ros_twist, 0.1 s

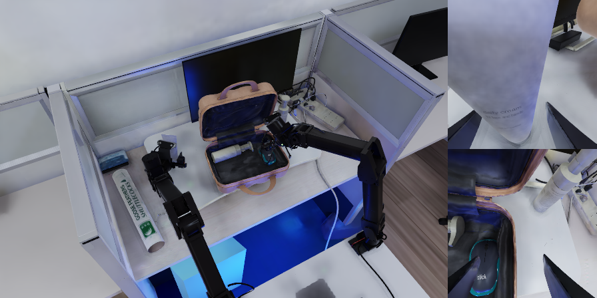R 484 -173 112, 65 -23 -73, -11 -97 22, 75. L 648 242 57, 75 -57 -32, -61 -79 -2, 75. Camera -192 401 1092, 57 -28 -77, -44 -90 0

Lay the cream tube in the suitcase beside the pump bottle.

right_twist: {linear: {x: 0.036, y: -0.116, z: 0.012}, angular: {x: 0.13, y: -0.41, z: 0.14}}
right_gripper: {position: 0.085}
left_twist: {linear: {x: 0.001, y: -0.001, z: -0.004}, angular: {x: 0.01, y: 0.03, z: 0.00}}
left_gripper: {position: 0.057}
